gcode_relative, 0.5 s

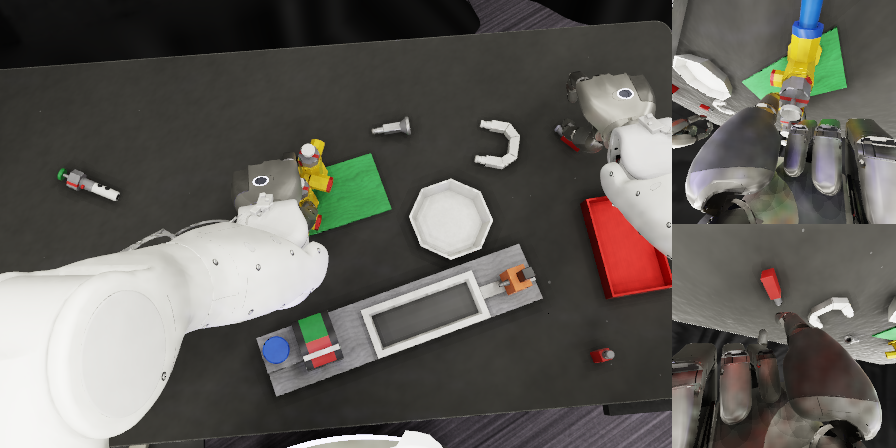R 611 -387 53, 28 0 -96, -92 30 -27, 24, tips -48 -82 198, -46 -114 197, -28 -76 99, -8 -78 92, 10 -84 81. L 515 33 71, 10 -16 -98, 91 41 2, 29, tips -44 81 199, -43 121 200, -19 77 101, 2 79 94, 19 86 84. Camera 241 7 956, 25 -2 -97, -10 -100 0

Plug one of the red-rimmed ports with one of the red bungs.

T1 G91 G1 X-15.5 Y-3.8 Z-1.5 A17.9 B8.9 C-23.1 S25.4
T2 G91 G1 X0.0 Y0.0 Z0.0 A0.0 B0.0 C0.0 S0.0
